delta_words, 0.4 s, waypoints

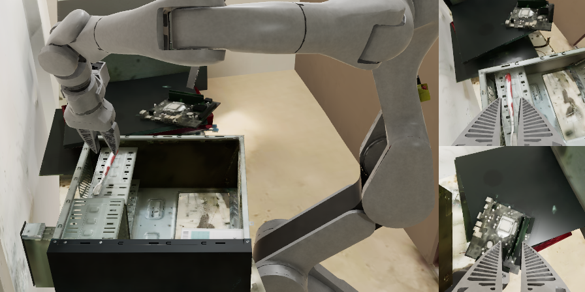R -77 785 1489, -25 97 0, 13 3 99, 36. L -264 774 1132, 7 93 37, 98 1 -20, 35. Base. Camera 978, 0 56 83, 100 0 0

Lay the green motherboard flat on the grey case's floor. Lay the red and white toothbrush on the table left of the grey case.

R left 2 away 6 cw 1 open 2 L left 4 down 2 away 8 tipaway 1 ccw 2 tipright 1 open 1 B500500500
